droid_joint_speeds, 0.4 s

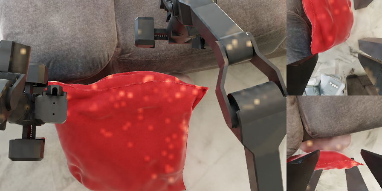R joints 5 141 100 -44 -4 17, 462 -198 90, 7 8 -99, -20 -98 -9, 86. L joints -18 118 71 -39 7 84, 346 115 139, 2 -13 -99, -97 22 -5, 86. Camera 148 -60 991, 23 -5 -97, -21 -98 0

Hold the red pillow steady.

[0.01, 0.00, -0.04, 0.04, 0.01, 0.01, 0.00, 0.00, 0.00, 0.00, 0.00, 0.00, 0.00, 0.00]
